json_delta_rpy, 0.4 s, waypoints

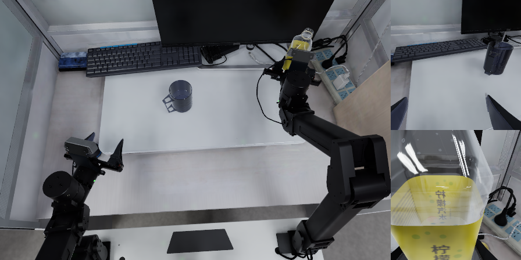R 540 -333 121, 93 -31 -20, -32 -95 0, 54. L 305 254 112, 93 -31 -17, -31 -95 6, 87. Camera 39 3 782, 39 -1 -92, -5 -100 -1

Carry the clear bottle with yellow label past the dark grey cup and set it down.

{"right": {"position": {"x": -12.5, "y": 69.5, "z": 36.8}, "rotation": {"roll": -0.6, "pitch": -0.5, "yaw": 28.2}, "grip": 0.16}, "left": {"position": {"x": 53.8, "y": -48.9, "z": 37.0}, "rotation": {"roll": 0.4, "pitch": -3.3, "yaw": -19.8}}}
